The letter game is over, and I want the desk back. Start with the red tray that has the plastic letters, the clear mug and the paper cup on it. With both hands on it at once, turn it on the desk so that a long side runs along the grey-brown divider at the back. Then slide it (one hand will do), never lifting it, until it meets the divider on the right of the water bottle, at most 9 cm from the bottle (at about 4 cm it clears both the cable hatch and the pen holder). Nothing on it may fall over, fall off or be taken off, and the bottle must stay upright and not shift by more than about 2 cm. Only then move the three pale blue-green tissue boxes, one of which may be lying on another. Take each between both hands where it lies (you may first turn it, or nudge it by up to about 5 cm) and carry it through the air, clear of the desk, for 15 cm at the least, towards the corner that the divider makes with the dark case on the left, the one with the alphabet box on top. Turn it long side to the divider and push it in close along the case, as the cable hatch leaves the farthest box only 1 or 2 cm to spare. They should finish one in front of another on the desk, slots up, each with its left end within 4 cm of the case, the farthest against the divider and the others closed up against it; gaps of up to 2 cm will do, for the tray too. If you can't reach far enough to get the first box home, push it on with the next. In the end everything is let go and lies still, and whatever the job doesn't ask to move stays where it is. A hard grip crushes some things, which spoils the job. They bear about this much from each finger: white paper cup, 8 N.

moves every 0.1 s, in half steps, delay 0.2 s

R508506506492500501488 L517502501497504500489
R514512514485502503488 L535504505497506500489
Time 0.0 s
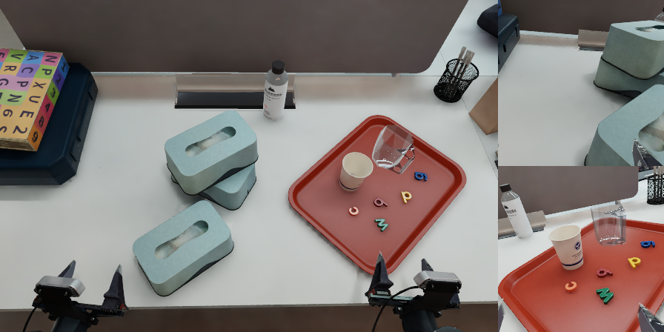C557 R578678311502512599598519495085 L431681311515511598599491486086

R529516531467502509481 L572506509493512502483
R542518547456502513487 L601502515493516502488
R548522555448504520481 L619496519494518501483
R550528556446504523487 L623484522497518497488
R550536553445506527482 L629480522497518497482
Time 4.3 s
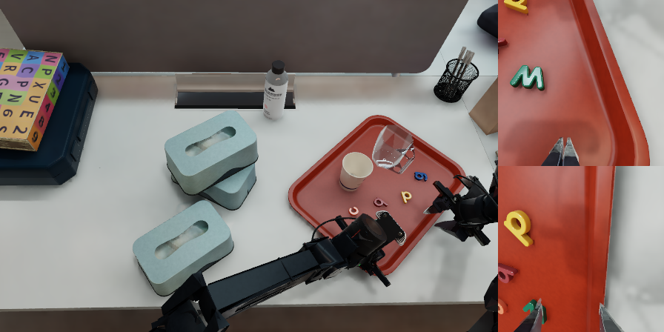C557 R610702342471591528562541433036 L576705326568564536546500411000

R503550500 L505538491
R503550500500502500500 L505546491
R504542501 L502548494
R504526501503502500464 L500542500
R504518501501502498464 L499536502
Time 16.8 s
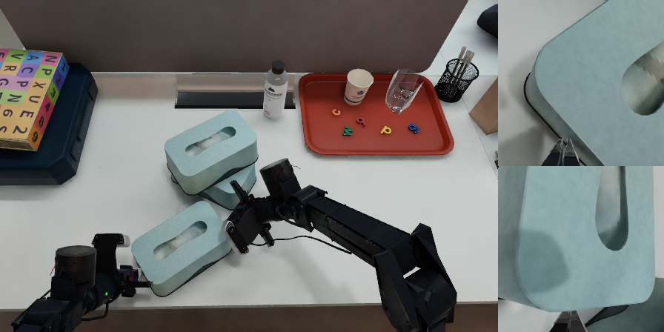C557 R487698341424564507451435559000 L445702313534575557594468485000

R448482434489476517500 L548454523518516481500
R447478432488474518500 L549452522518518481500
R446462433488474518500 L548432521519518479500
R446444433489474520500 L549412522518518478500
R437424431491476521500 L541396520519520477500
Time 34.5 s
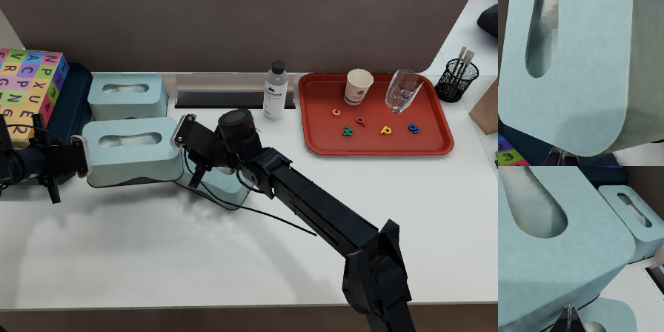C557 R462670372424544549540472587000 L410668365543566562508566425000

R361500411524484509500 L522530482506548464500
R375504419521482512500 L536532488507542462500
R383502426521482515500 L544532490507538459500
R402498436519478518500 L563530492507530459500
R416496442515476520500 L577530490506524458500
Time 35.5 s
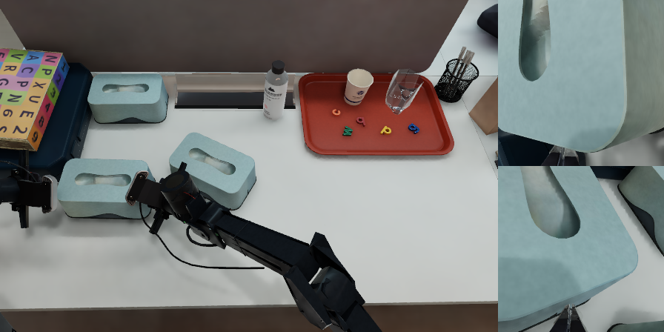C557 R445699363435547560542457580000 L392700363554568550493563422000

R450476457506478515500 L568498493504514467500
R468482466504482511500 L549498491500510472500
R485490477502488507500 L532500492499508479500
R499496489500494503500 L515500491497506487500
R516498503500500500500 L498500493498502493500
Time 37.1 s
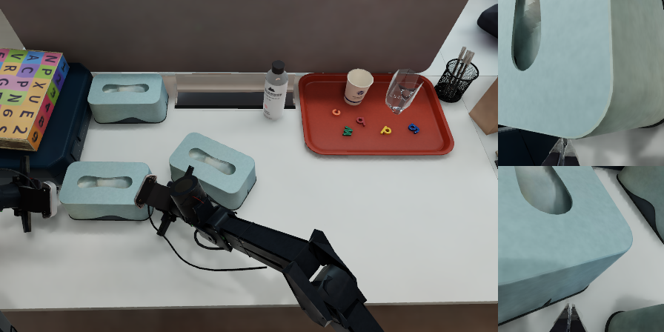C557 R448700364435545561543456579000 L391703363558564551494565424000

hold
hold
R516490500496504502500 L498490493494494498500
R530480501495508503500 L496482489490486497500
R568464508485520509500 L493462474478468495514
R599454511477530512500 L489446460471454495508
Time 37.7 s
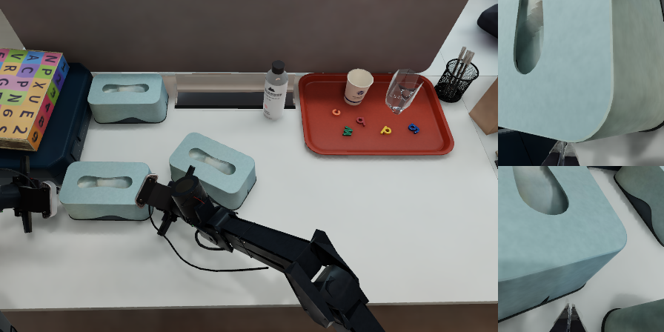C557 R450698364435545561544457578000 L391702362558564550498563422000

R625460514472536516500 L496448448469442490523
R637472515469540516500 L508458439470434486519
R639492512467540515500 L519472441477430484531
R642502509469540516500 L527480445483430483521
R636502507471538517500 L536494452488430480529
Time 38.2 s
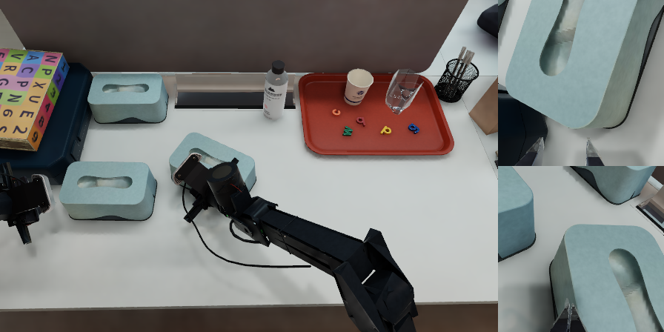C557 R483688366450552570572479567000 L395690346539571558543542420041

R633502507472538519500 L537504458495428478520
R601502505477530515500 L539512467500428474529
R574504501482522513500 L539512475504430473520
R537508496487510507500 L537518486510432469512
R515510497492504504500 L538522495515432466500
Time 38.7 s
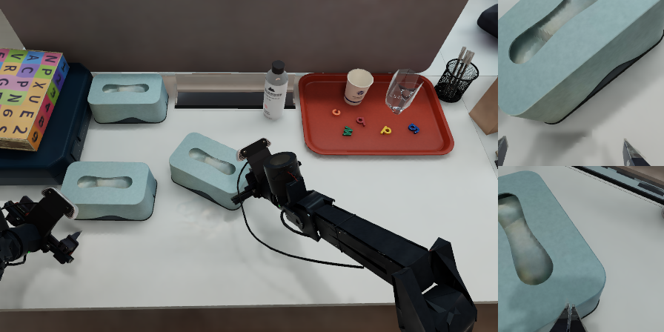C557 R508686368462557573587496549000 L408692336522569569581526448084

R503510497 L532524508518434465500
R500510497 L527520517520438465500
R500508497 L512510520520452472500
R500508497 L502500520516464480500
R500508497 L492492517512478492500
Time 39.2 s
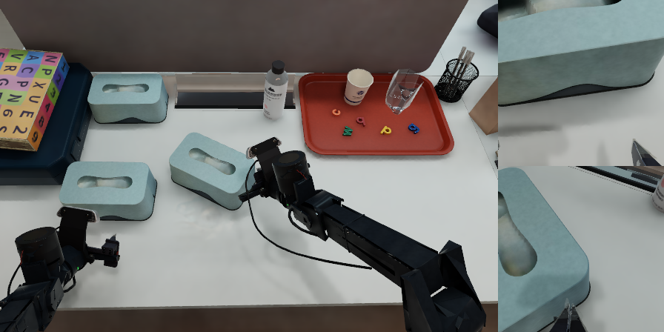C557 R510686368462558572588499547000 L420701335506559581600502491087

R501508498 L491492511508488499500
R501508498 L489492507505494504500
R501506498 L489494507503494503500
R501504498 L491494505503494503500
L491494505503494503500
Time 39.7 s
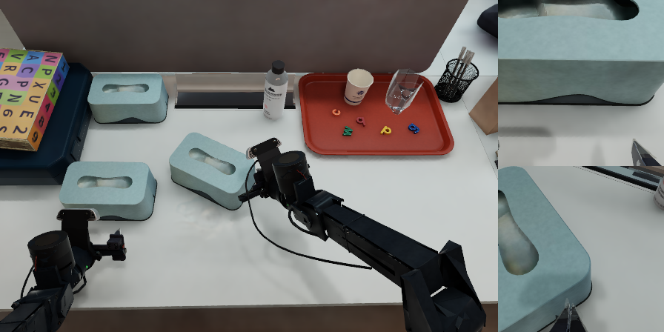C557 R510687367462558572588500547000 L420701336503557582600499496087

L492494507
L495496503
L497496503
hold
hold
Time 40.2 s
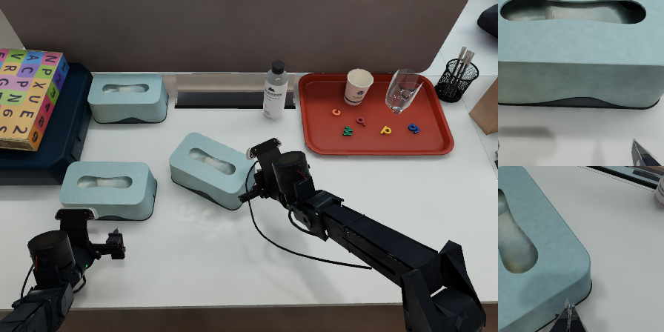C557 R510687367462559572588500547000 L419700336501556583600500498087

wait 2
L500506510
L501510521
L503518541
L505520558
L503514567502502501500
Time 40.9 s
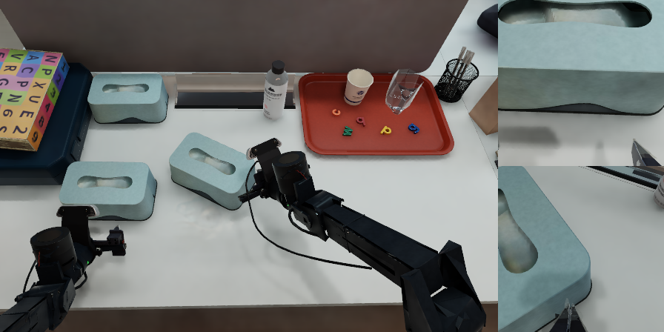C557 R510687367462559572588500547000 L419703342501556583600500498087

L502504568
L504498575
L506496582
L507498583500498500500
L506502582500494500500
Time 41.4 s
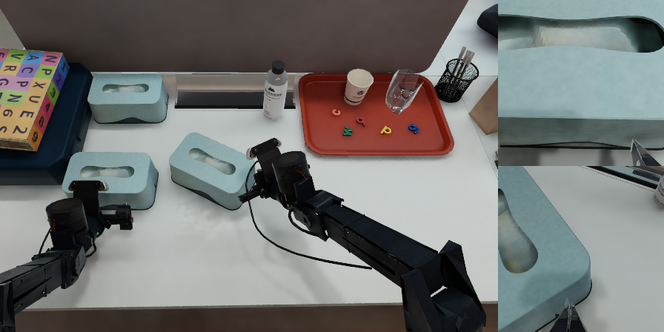C557 R510687367462559572588500547000 L420704361501555583600501498087

L504502581
L500500580
L499500581
L499502581
L502502581
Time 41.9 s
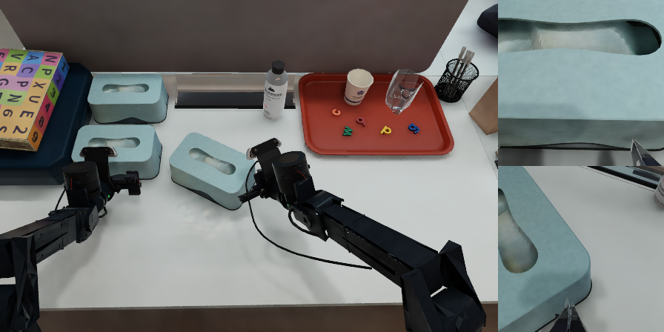C557 R510687367462559572588500547000 L420704380499555584600501500087

L502502581
L501500575
L499502571
L500502557
L500502544
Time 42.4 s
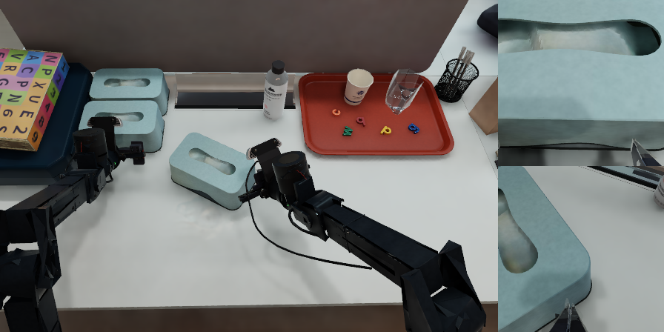C557 R510687367462559572588500547000 L420704401499555583600501500087

L502502530
L501500524
L502498510
L501496498
L502490478
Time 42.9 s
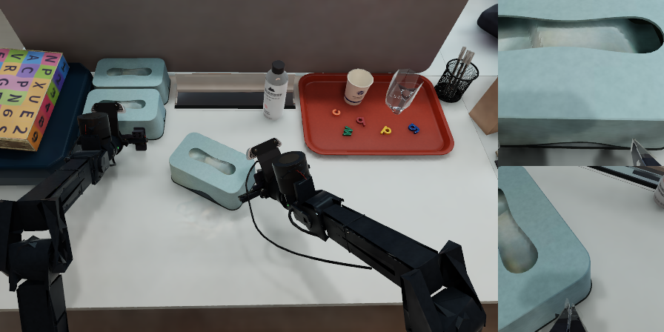C557 R510687367462559572588500547000 L420705408499557582600501500087

L501486457
L501478460
L500472474
L500484487
L501492496
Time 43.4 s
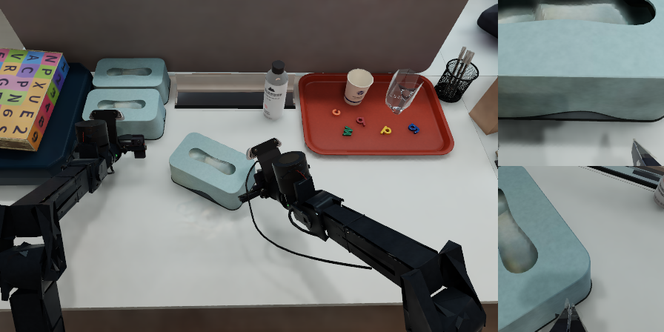C557 R510687367462559572588500547000 L420703400499556583600501500087

L500492497
L500492497
L501492498
L500490500
L500492500
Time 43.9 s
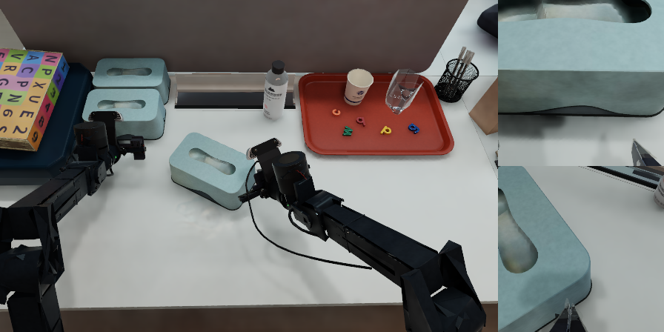C557 R510687367462559572588500547000 L420703400499557582600501500087

hold
hold
hold
hold
L508498496497508497475
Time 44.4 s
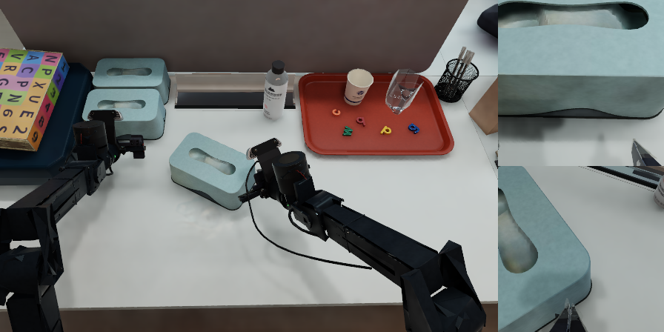C557 R510687367462559572588500547000 L420702400499556583600501500087

L518494494494516495475
L545486485487536487460
L562478481484552482471
L574472475483562476460
L579476469484566472472
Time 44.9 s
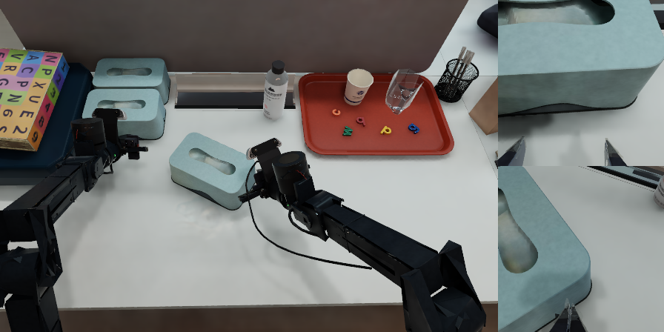C557 R510687367462559572588500547000 L427699398519560578598493482037

L584482465485568467477
L584490463485566462490
L583488461487562459500
L580484462491558457500
L562486468495542465500
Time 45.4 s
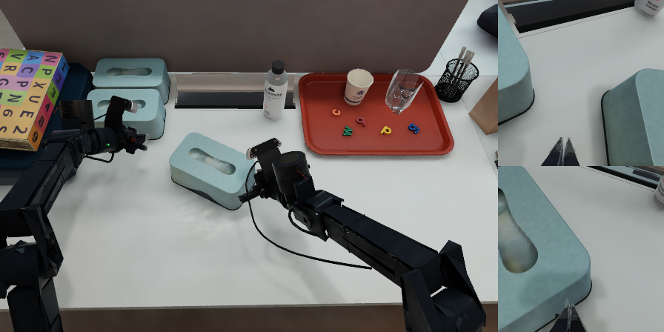C557 R510687367462559572588500547000 L445691393567553551573467440000

L544492474496528473500
L523496485497516485500
L512500492498508490500
L507504495497504495500
L507504495498504496500
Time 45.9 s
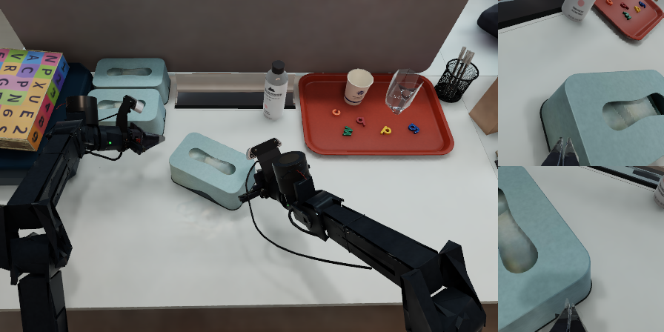C557 R510687367462559572588500547000 L453688389583541537554455428000

L505506494497504495500
L505506494497504495500
L504504495
hold
hold
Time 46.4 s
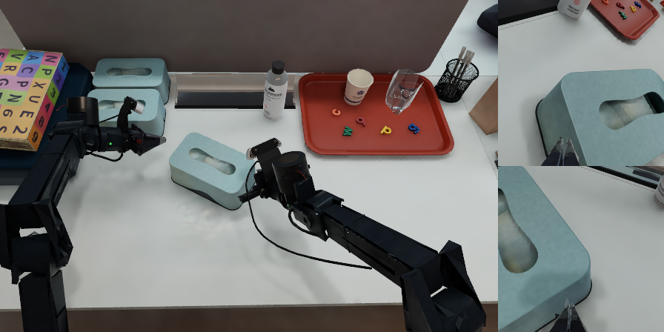C557 R510687367462559572588500547000 L453688388585540535552453428000

hold
hold
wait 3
R499512502 L502512501
R497522503 L503522500
R493544505 L506546499
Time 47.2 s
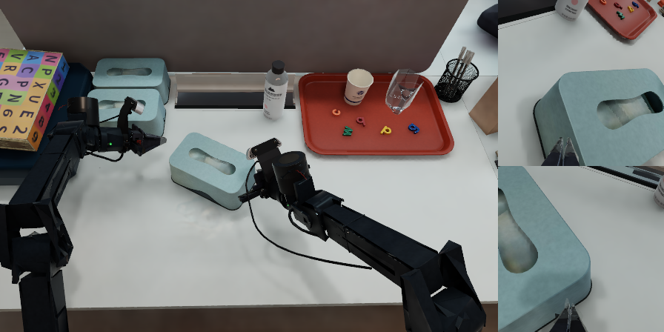C557 R510688367462559571588500547000 L453689388585540535551453428000

R489558507 L510566498
R480548509 L518558494500502500500
R473528511 L526540490
R457492509508494509500 L539514483499506494500
R448468507510488513500 L550496476498512490500
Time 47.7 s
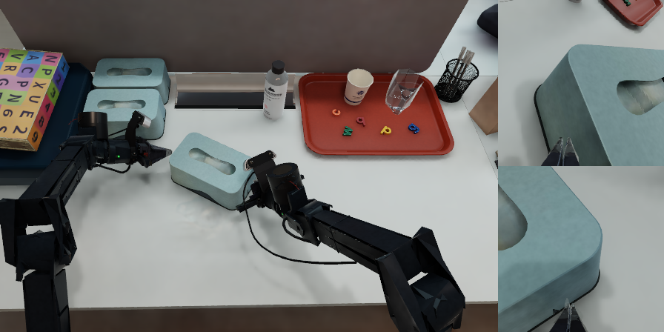C557 R507700368462561570588500548000 L457701386586540533550453427000

R440456501512482517500 L557482471496516486500
R424448495514476521500 L572478458493520484500
R424446492512476523500 L572476458493522484500
R422442491512474523500 L574474457491522482500
R422428491514474524500 L574456457492522481500
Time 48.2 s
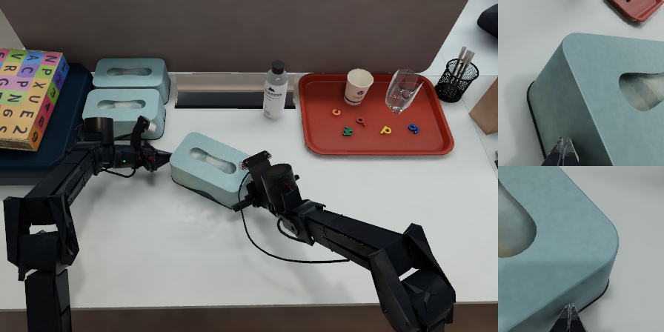C557 R506701369463560571588499547000 L458702386585540533550453428000

R422414491515474523500 L575436458495524481500
R418394490517474524500 L570412454496522479500
R415378488518472525500 L568392454500522477500
R394386479519468528500 L543402440500516474500
R371402465519462528500 L519426425497510475500
